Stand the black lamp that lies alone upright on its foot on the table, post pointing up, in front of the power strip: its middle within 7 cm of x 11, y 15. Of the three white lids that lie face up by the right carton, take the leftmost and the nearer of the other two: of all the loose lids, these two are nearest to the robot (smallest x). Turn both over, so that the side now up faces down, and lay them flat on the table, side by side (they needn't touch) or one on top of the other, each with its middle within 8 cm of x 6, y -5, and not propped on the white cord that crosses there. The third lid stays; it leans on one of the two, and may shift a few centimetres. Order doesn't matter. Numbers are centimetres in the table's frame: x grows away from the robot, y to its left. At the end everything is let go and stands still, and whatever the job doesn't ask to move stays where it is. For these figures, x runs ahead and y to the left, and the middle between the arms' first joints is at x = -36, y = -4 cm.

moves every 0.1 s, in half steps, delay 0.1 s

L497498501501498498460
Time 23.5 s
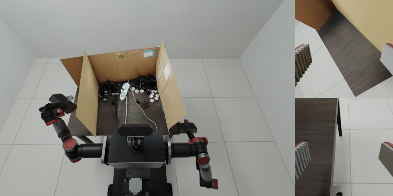C560 R585816374495563577600504503070e604796253 L371739380501581559578536449070e337738348

L493498501501494498460
L493498501501494498463e465488464
L491498501501496498475e454486453
L487500499500494500487
L493500501501496498500
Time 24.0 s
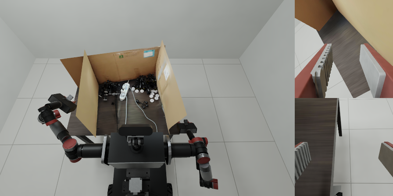C560 R585816374495563577600504503070e604796253 L371738380501580560581535452025e333736343

L493498501501496498500e473488467
L493498501499494497500e468484461
L489498500
L491498501500496500500
L493500501501494498500
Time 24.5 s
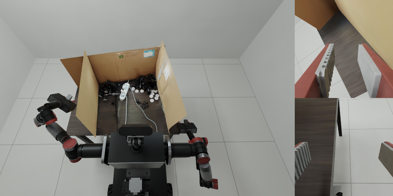C560 R585816374495563577600504503070e604796253 L370737381501580560583533455024e329734338

L493500501e488496482
L492500499500496500500e486494481
L494500500
L496500500
L496500498
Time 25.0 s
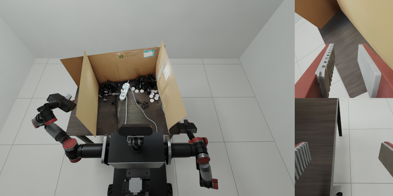C560 R585816374495563577600504503070e604796253 L369737381501579561584532457023e327733336

L496500498
L496500498
hold
L496500500501498498500e496502494
L492500503502492494500e490500483
L486498507505482489500e482496471
L479496513506474485500e476492458
L472492516508468482500e471486445
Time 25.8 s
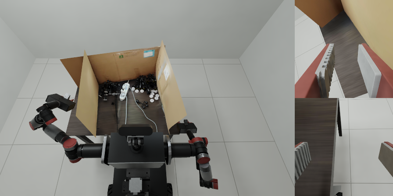C560 R585816374495563577600504503070e604796253 L366736383499577563592526469023e324732329

L462488519513462479500e468480431
L457484521515458480500e468472420
L451476523518458482500e472460415
L446468525522458483500e478452411
L444462526523460486500e487440410
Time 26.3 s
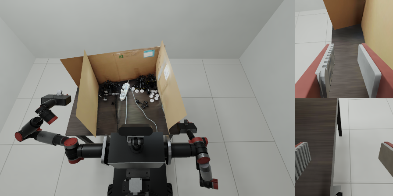C560 R585816374495563577600504503070e604796253 L354730389487567573599508510023e317723309

L448454526526464489500e497430412
L454450527527468492500e508418417
L467448527526474494500e521410424
L480446528525480497500e531406435
L492452529522486500500e541402448
